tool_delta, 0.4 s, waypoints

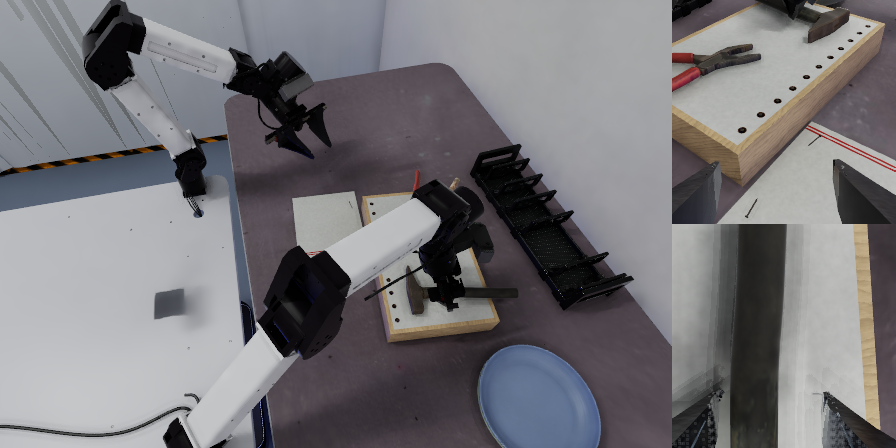R 208 651 289, 30 93 -22, -1 -23 -97, 43. L -38 565 593, 65 37 -66, -71 -1 -70, 50. Camera 719, 0 82 57, 100 0 0

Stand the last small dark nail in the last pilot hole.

R503512453501501500501 L500500500500500500501
